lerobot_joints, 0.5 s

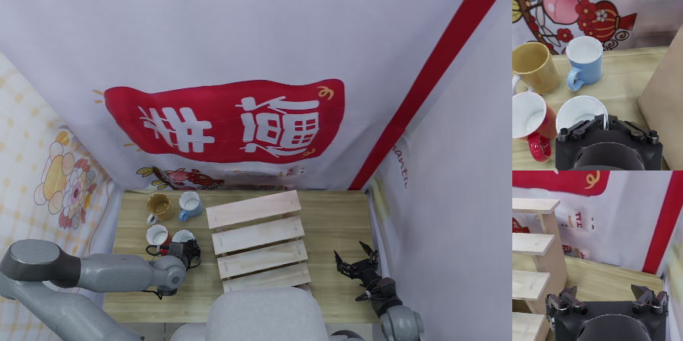R joints 45 -62 -107 138 40 -20 -17, 302 -329 215, 79 22 -57, 27 -96 1, 89. L joints -35 -38 117 -125 -110 -11 -48, 382 187 92, 55 -10 -83, -17 -99 1, 8. Camera 62 -28 1397, 41 -2 -91, -5 -100 -1
{"right_j1.pos": 44.5, "right_j2.pos": -61.6, "right_j3.pos": -106.8, "right_j4.pos": 138.2, "right_j5.pos": 39.8, "right_j6.pos": -19.9, "right_j7.pos": -17.3, "right_grip.pos": 100, "left_j1.pos": -34.9, "left_j2.pos": -38.2, "left_j3.pos": 117.2, "left_j4.pos": -125.0, "left_j5.pos": -110.4, "left_j6.pos": -11.2, "left_j7.pos": -48.4, "left_grip.pos": 9}

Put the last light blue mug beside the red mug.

{"right_j1.pos": 44.5, "right_j2.pos": -61.6, "right_j3.pos": -106.8, "right_j4.pos": 138.2, "right_j5.pos": 39.8, "right_j6.pos": -19.9, "right_j7.pos": -17.3, "right_grip.pos": 100, "left_j1.pos": -31.8, "left_j2.pos": -38.7, "left_j3.pos": 115.9, "left_j4.pos": -123.3, "left_j5.pos": -109.4, "left_j6.pos": -11.8, "left_j7.pos": -48.5, "left_grip.pos": 40}
